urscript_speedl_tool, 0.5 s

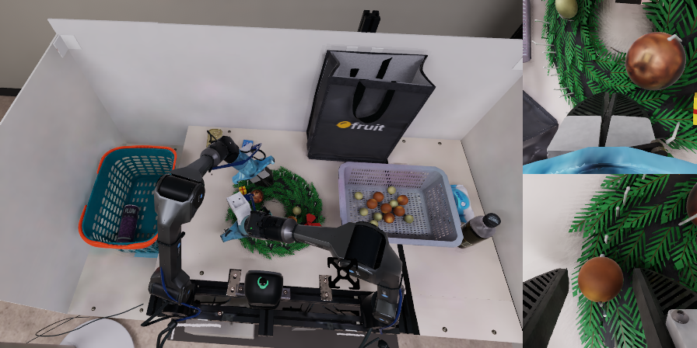R -58 935 356, -25 91 34, 86 5 52, 56. L 31 941 520, 60 80 -4, -80 58 -15, 0. Camera 974, 1 86 51, 100 -1 0

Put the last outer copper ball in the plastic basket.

speedl(in_tool([0.000, -0.001, 0.001, 0.00, 0.00, 0.00]), a=5) # right
rq_move(124) # right
speedl(in_tool([-0.001, 0.000, 0.000, 0.00, 0.00, 0.00]), a=5) # left
rq_move(255) # left
